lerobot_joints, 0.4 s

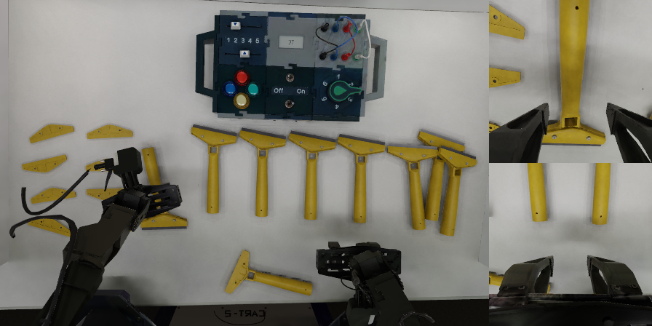R joints 21 -8 58 -1 42 -157, 192 -214 113, -1 0 -100, -2 -100 0, 44. L joints -17 16 41 0 31 -30, 291 197 59, 2 -1 -100, 20 -98 2, 55. Camera 431 -9 875, -8 1 -100, 0 -100 -1
{"right_j1.pos": 20.9, "right_j2.pos": -8.5, "right_j3.pos": 57.8, "right_j4.pos": -1.2, "right_j5.pos": 41.5, "right_j6.pos": -156.8, "right_grip.pos": 61, "left_j1.pos": -17.0, "left_j2.pos": 16.1, "left_j3.pos": 41.3, "left_j4.pos": -0.2, "left_j5.pos": 30.8, "left_j6.pos": -30.5, "left_grip.pos": 77}

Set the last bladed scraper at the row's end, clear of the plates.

{"right_j1.pos": 20.9, "right_j2.pos": -8.5, "right_j3.pos": 57.8, "right_j4.pos": -1.2, "right_j5.pos": 41.5, "right_j6.pos": -156.8, "right_grip.pos": 62, "left_j1.pos": -16.9, "left_j2.pos": 17.2, "left_j3.pos": 41.4, "left_j4.pos": -0.2, "left_j5.pos": 30.9, "left_j6.pos": -30.4, "left_grip.pos": 78}
